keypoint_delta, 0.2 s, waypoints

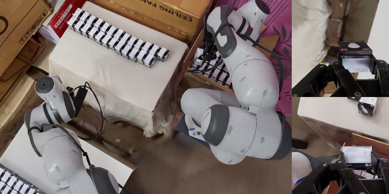R 236 1161 439, -43 89 -14, 16 23 96, 44. L -356 1318 240, 0 100 -4, -33 -4 -94, 44. Camera 1362, 0 98 21, 100 0 0

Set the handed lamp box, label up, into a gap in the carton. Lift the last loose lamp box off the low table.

R518520503496508518515503524 L522490514509502514501496507
